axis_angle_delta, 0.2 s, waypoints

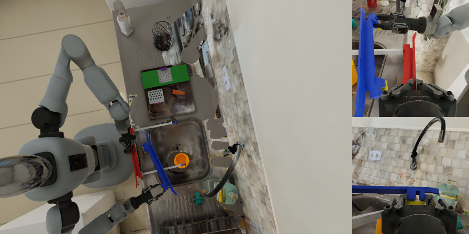R 432 -232 119, 94 30 16, 27 -94 19, 42. L 290 -12 93, -5 -76 -65, -100 -1 9, 7. Camera 537 16 1456, 3 9 -100, 98 -19 1

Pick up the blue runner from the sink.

right position: 0.0 0.4 0.5; rotation: -0.41 -0.35 0.84 1.4; gripper: 0.0
left position: -1.2 -3.1 -0.5; rotation: 0.15 -0.01 -0.99 0.5; gripper: 0.0
